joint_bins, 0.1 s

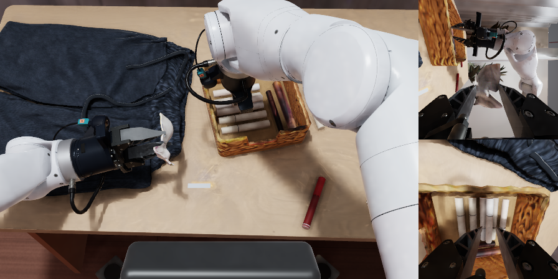R joints 6 -96 -64 -48 64 18 44, 553 -48 55, 19 -6 -98, 96 22 17, 24. L joints 40 -38 7 -68 -119 38 -70, 387 93 154, 14 -98 14, -2 13 99, 38. Camera 8 3 851, 48 1 -88, 0 -100 -1

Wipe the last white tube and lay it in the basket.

137 132 127 115 122 117 124 85 128 128 128 128 128 128 128 0
